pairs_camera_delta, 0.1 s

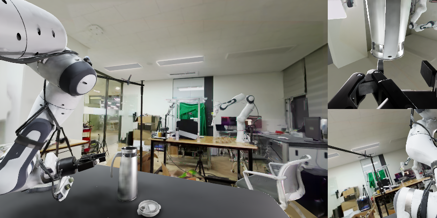R -287 229 620, 90 -13 41, -41 3 91, 56. Camera 383, 2 -100 7

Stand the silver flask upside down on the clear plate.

position x=+6 y=+3 z=-11 rotation rx=-2.1 ry=+3.6 rz=+0.1 grip=+1
